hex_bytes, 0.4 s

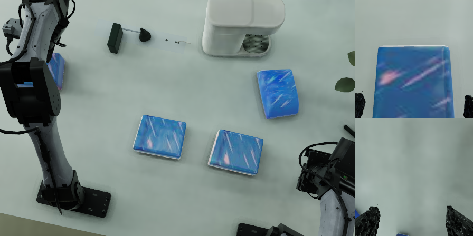R 351 1004 87, 2 96 26, -24 26 -94, 63. L -411 981 396, -60 77 -21, 5 31 95, 93. Camera 1072, 0 98 22, 100 0 0

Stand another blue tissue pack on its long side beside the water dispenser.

80080080080080080056278E79D8A07F77FA805000
